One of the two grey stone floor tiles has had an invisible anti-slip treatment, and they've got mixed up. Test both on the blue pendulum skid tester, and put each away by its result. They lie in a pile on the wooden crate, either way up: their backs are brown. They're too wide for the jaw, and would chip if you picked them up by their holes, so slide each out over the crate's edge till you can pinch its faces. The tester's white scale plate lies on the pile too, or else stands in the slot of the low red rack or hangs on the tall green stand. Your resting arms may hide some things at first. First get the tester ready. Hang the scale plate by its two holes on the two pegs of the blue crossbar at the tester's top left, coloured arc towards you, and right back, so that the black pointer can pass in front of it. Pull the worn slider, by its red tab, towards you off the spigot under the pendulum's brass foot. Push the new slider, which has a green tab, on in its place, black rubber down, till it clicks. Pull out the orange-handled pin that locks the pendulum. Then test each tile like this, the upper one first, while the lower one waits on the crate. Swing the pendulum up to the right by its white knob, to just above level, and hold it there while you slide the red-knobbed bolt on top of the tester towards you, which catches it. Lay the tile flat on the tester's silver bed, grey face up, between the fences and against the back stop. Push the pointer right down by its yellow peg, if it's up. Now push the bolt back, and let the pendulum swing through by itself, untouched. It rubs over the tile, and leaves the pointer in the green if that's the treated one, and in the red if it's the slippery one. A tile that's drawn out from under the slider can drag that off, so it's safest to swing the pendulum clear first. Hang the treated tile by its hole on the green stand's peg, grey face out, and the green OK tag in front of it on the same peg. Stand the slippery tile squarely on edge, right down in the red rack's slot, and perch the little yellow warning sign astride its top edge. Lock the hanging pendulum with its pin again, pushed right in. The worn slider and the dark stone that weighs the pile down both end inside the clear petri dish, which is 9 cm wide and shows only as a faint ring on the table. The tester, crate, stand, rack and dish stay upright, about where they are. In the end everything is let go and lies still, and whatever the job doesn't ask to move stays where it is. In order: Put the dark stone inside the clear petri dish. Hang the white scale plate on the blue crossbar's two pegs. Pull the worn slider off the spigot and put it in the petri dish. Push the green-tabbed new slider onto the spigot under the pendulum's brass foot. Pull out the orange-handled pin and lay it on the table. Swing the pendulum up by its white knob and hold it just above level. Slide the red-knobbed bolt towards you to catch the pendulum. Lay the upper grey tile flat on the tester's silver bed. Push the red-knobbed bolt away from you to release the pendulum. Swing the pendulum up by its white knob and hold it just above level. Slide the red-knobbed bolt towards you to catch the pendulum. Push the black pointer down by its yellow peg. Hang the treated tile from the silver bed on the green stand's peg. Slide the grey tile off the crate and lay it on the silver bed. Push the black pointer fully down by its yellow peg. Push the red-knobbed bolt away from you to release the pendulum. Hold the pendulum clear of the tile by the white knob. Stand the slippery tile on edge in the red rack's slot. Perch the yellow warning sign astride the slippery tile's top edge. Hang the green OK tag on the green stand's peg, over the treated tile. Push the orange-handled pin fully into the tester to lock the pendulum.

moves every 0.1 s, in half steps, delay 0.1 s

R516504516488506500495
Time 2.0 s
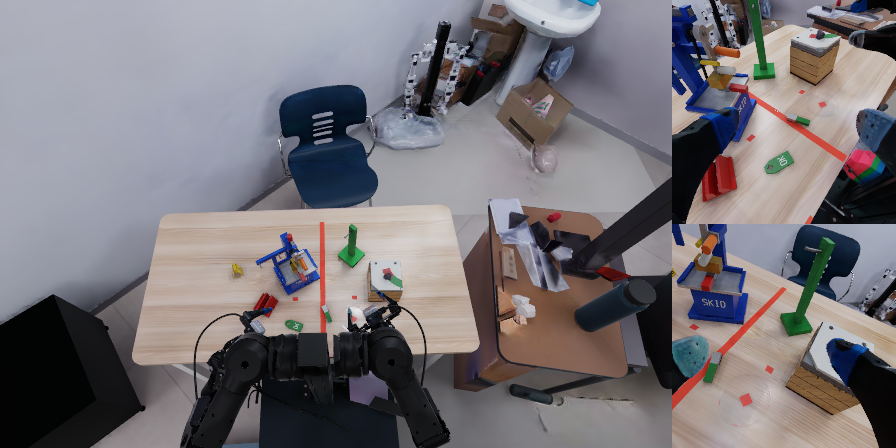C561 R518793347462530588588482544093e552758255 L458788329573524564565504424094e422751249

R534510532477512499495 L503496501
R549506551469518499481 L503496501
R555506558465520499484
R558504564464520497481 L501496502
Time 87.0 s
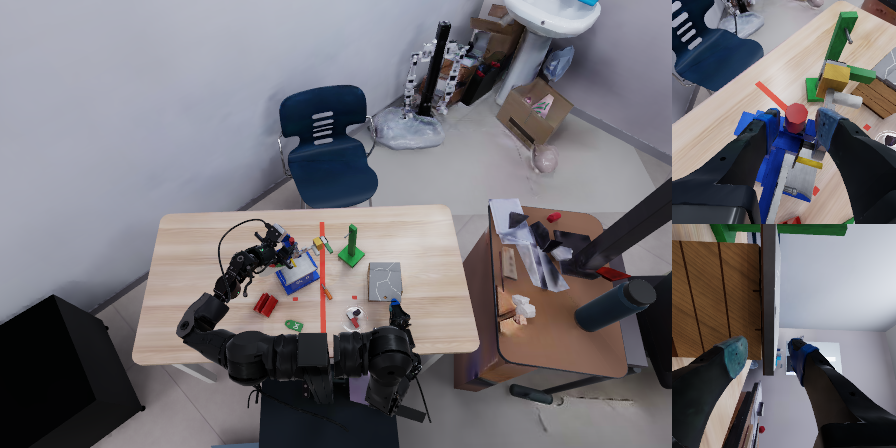C561 R544817358482501598498400501026e528780275 L464778391561550562571501430028e406755312

R494496515503500501468e516500500
R495500503500496500481
R499500498500498500492
R503500501500500500492
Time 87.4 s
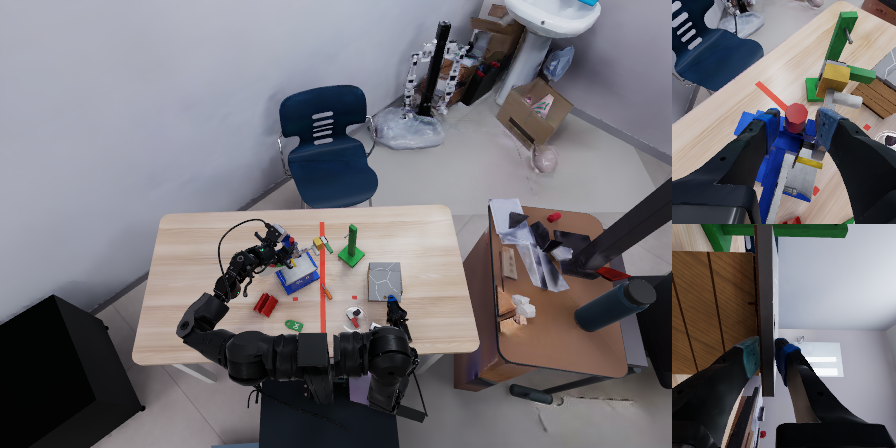C561 R543817359481500598499400500009e529780276 L464778391561550562571501430028e406755312

R503498501502500499492
hold
hold
hold
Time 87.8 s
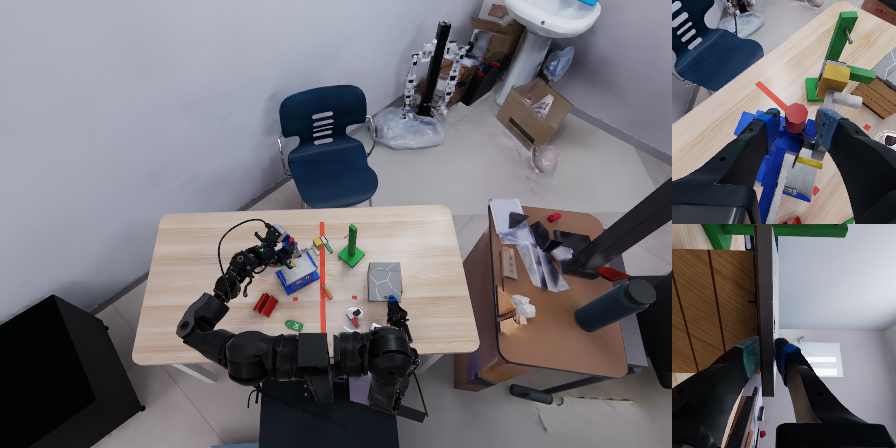C561 R543817359481500598499400500009e529780276 L464778391561550562571501430028e406755312

hold
R500478500
R500456500
R480454497501494497492
R460468497501488497492e514484467
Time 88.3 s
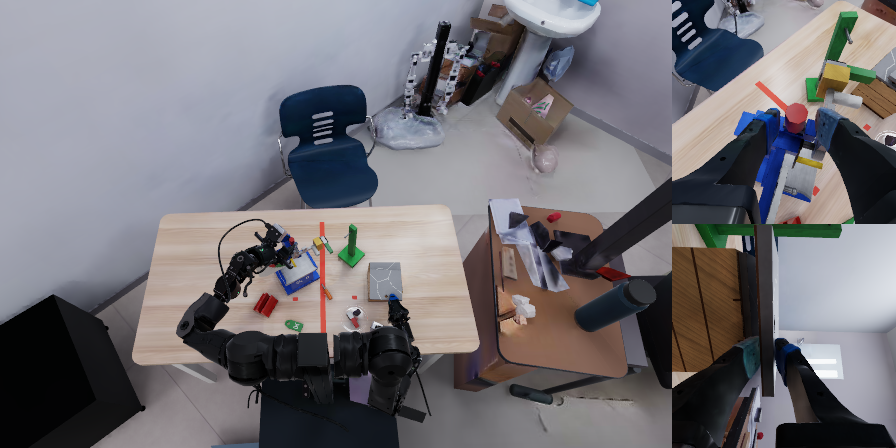C561 R542811359479501598498400501009e530779273 L464778391561550562571501430028e406755312

R428486494501480497492e520486470
R398494490500470496492
R382498490500466496492
R379498492502466499492e509498495
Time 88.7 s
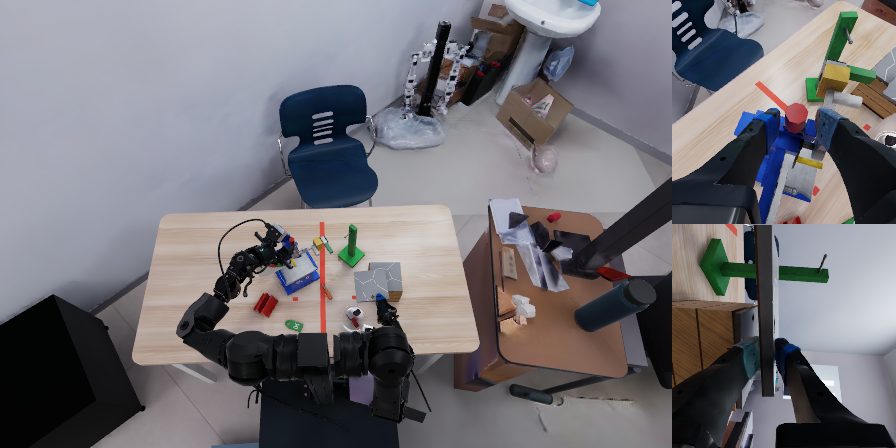C561 R526811358463504593493400502009e531777269 L464778391561550562571501430028e406755312

R374502495501466502492e515502506
R373504493501464502492
R376504500500468504492
R377502509502468508492
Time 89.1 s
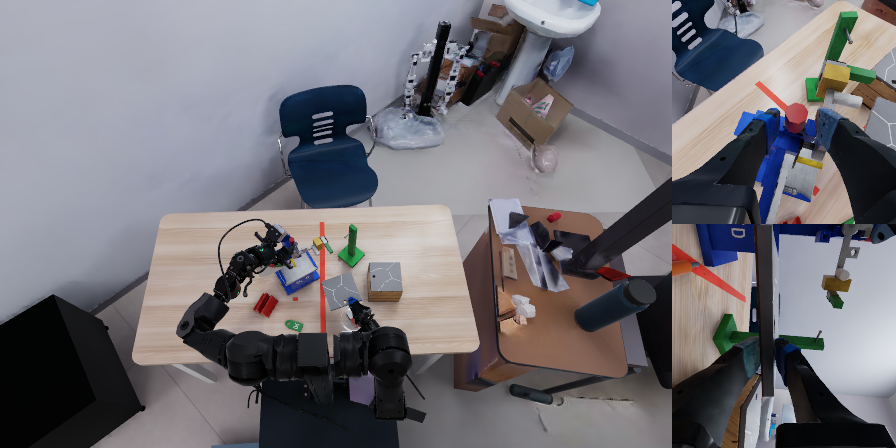C561 R502813356442506581493400502009e532778271 L464778391561550562571501430028e406755312

R386500513503472510492e508518551
R401500516503474510492e508518555
R436504524503484505492
R458506535504492503492
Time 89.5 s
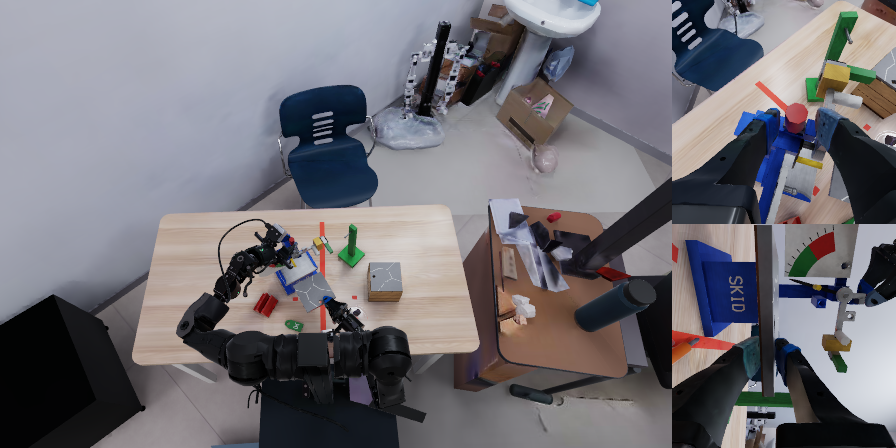C561 R483816358429503570498400502009e531781280 L464778391561550562571501430028e406755312

R482500529
R489490518e506502519
R493490504e509500509
R494492501
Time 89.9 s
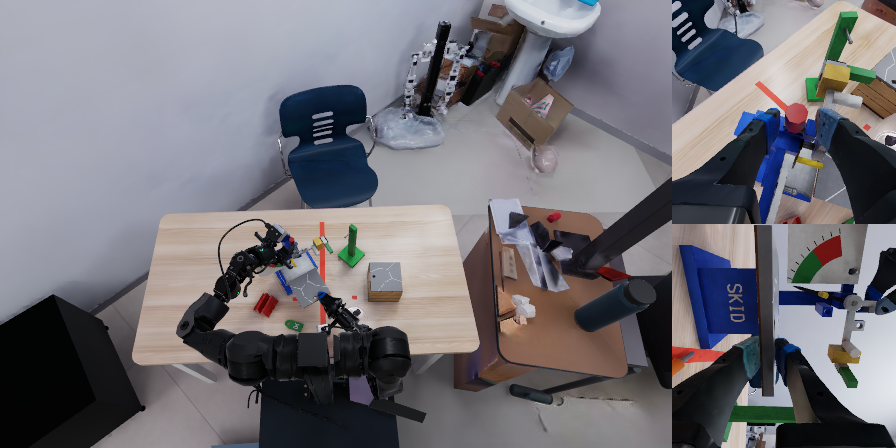C561 R481816361428502570499400502009e531782284 L464778391561550562571501430028e406755312

R498492505
R498490505
R497492504
R499494503
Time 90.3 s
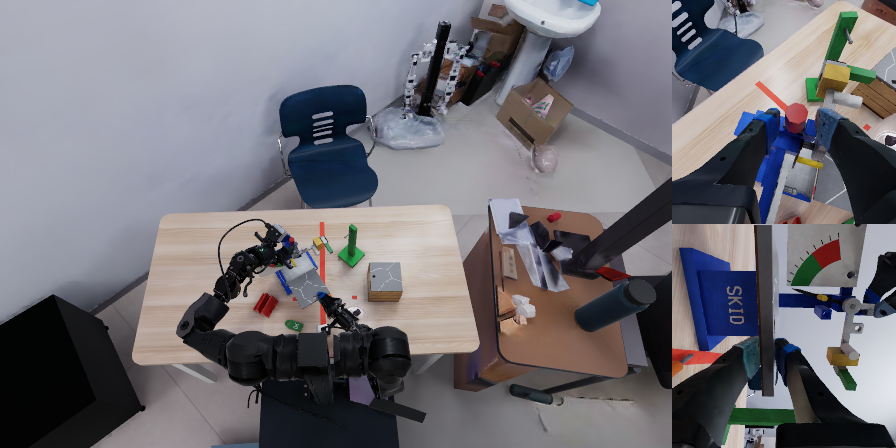C561 R481816361428502570499400501009e531782284 L464778391561550562571501430028e406755312

R499496503
hold
hold
hold
